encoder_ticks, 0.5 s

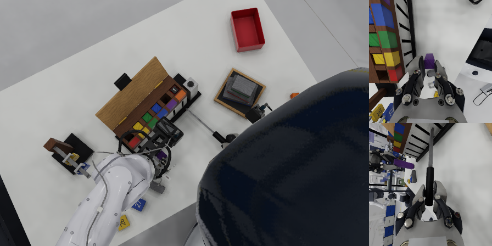R joints -48 -40 5 -89 7 -17 -21, 298 -98 52, 59 72 -37, 14 -54 -83, 18. L joints 13 -47 -6 -99 36 -17 -50, 365 78 115, 10 -40 -91, -97 -25 1, 22. Camera 260 71 1023, 16 -10 -98, -54 -84 0
1497,1592,2110,1040,2123,1849,1811,18,2193,1516,1985,926,2463,1850,1483,22

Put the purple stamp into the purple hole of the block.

1497,1592,2110,1040,2123,1849,1811,0,2121,1439,1893,904,2355,1872,1319,1
